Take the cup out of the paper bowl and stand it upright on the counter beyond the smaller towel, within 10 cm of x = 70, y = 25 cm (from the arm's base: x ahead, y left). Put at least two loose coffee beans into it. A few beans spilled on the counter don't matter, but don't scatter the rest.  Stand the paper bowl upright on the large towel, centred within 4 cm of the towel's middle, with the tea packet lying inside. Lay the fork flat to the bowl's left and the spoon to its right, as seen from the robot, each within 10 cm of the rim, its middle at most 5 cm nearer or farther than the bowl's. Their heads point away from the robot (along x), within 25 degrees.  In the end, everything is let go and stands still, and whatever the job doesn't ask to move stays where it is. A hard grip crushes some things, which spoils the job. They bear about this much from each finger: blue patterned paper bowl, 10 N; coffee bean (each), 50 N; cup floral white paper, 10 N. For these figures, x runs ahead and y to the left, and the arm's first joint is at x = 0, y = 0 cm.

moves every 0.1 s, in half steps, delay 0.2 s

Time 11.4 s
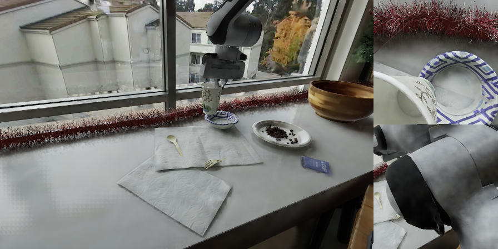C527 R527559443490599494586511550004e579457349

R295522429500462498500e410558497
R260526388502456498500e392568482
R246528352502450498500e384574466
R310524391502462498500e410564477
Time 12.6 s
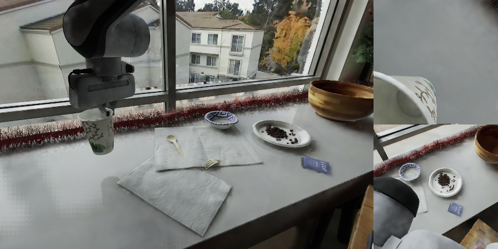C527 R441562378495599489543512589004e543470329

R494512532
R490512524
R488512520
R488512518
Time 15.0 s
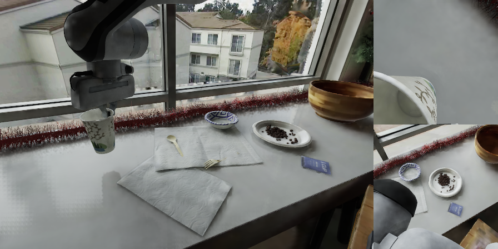C527 R441564382496600491544510589004e541474331

hold
hold
hold
hold
hold
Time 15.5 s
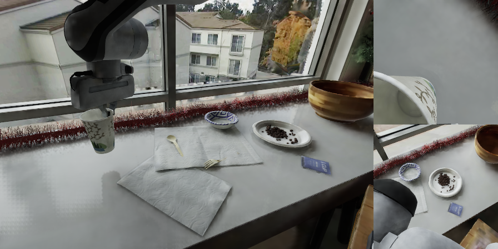C527 R440564382496599491543510590004e541474331

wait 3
R500516500
R500530500
R500546500
R498552502
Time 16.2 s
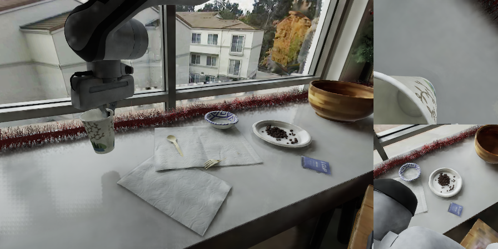C527 R440565382496599490543511590004e541475331

R494550504
R492542504
R492532504
R492524504502500506500
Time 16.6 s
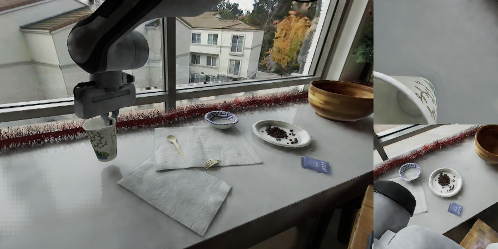C527 R441572382498599489543511590004e540478332

R492520504502500506500
R492518506502500506500
R492520506
R492520506
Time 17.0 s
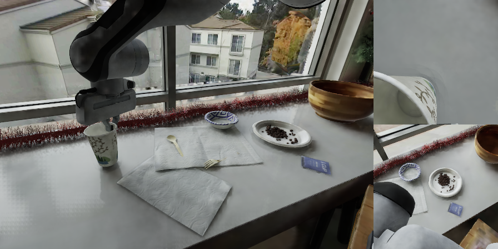C527 R441576382498599489543511590004e539480333

R492514504
R492510504
R492504504
R492502504
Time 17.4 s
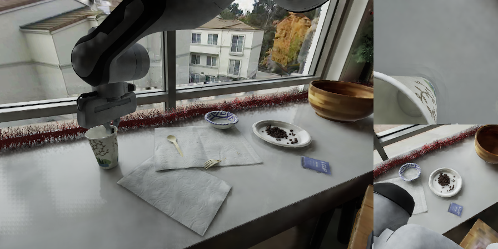C527 R441578382498599489542511590004e539481333

R492502502
R494502502
R496502502
R496502502
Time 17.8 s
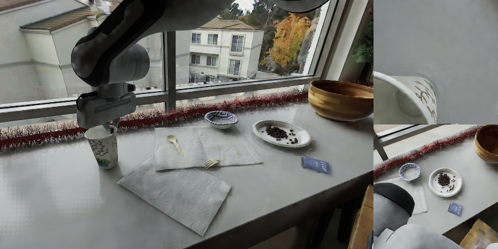C527 R441578382497599489542511590004e539481333

R496502502
R496502502
R496502502
R496502502
R496502502
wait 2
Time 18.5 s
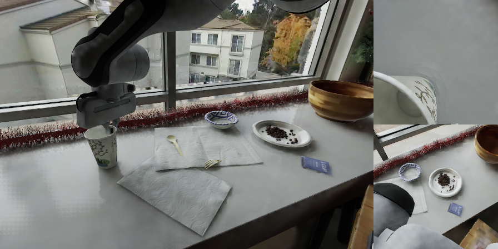C527 R440578382496599489542511590004e539481333

hold
hold
hold
R502500498500500500540
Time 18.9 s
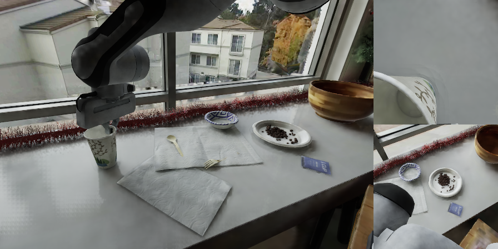C527 R440578383495599490542511590004e539481333

R502500498500500500540
R502500498500500500528
R502500498500500500507
R502500498
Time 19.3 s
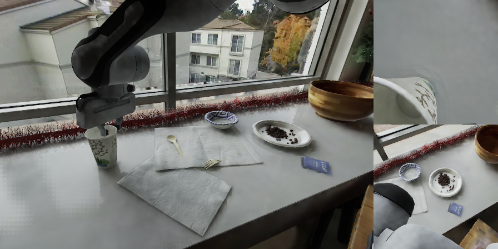C527 R440578383495599490542511590041e539481333

R502500496
R504500496
R504484496
R504470496
R504438496
R504410496
R506394494
R512390492
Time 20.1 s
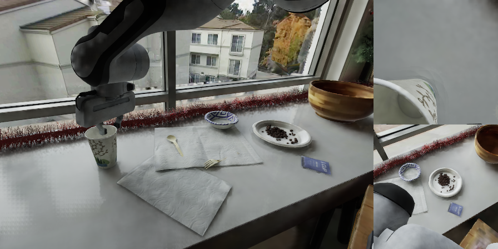C527 R439576383494599491542511590045e539480333

R514420490496502494500
R516450490496502494500
R516478490496502494500
R516492490496502494500
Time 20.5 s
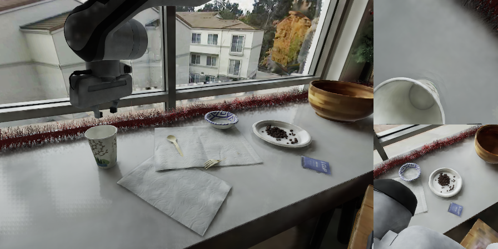C527 R438563383493599492542511590045e541475332

R516496490496502494500
R514494492496502494500
R514494492496502494500
R514492492496502494500
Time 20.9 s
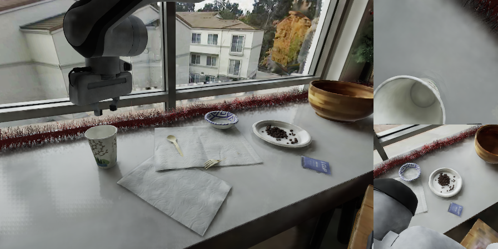C527 R439562383494599491541511590045e542474331

R512492492496502496500
R512492492498502496500
R512492492498502496500
R512492492498502496500
R512492492498502496500
R512492492498502496500
R512492494
R510492494
R508492496
R508492496
R506494496
R506494496
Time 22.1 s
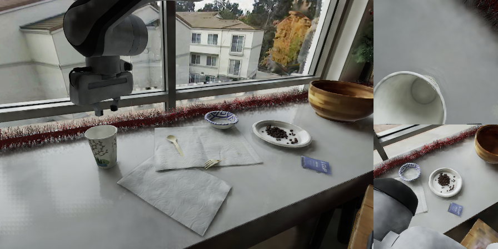C527 R439562383495599491541511590045e542474331

R506494498
R506494498
R506494498
R506494498
R506494498
R506496498
R504496498
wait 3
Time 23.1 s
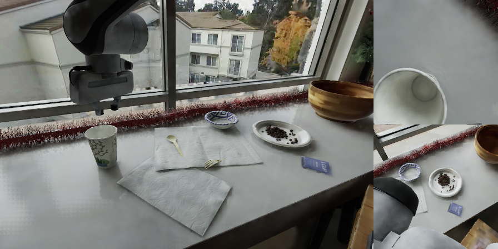C527 R440561382495599490542511590045e542473331

hold
R510502510500506498500e502500504
R533506539500514498500e514492512
R575510579502528496500e530480524
R624514622502546496500e551464539
R676518655504562496500e575448547
